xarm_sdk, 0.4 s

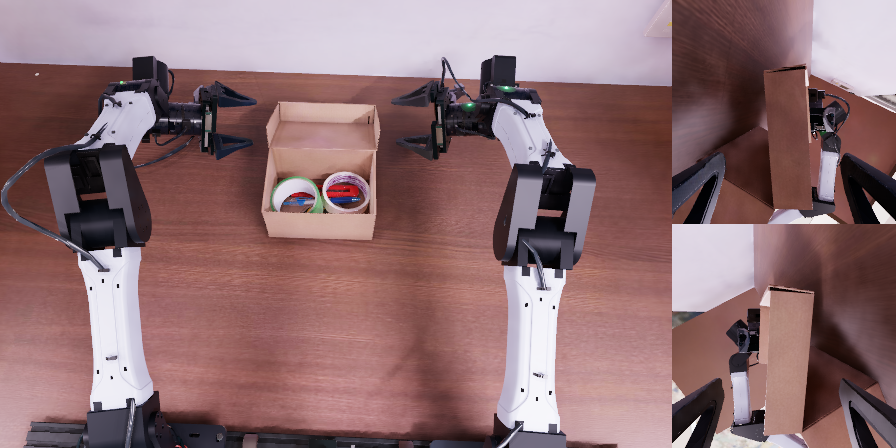R 570 -104 92, 16 94 -30, -45 -20 -87, 79. L 560 182 85, 24 -92 -30, 45 -17 88, 80. Camera -4 -18 802, 45 3 -89, 5 -100 0
right.set_servo_cartesian([569.7, -103.6, 92.1, -109.1, 22.9, -17.3])
right.set_gripper_position(719)
left.set_servo_cartesian([560.4, 181.8, 85.0, 109.2, 22.0, 21.9])
left.set_gripper_position(721)

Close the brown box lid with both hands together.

right.set_servo_cartesian([571.6, -90.1, 86.3, -109.7, 24.8, -18.1])
right.set_gripper_position(728)
left.set_servo_cartesian([561.6, 165.8, 81.4, 109.7, 23.4, 22.7])
left.set_gripper_position(727)
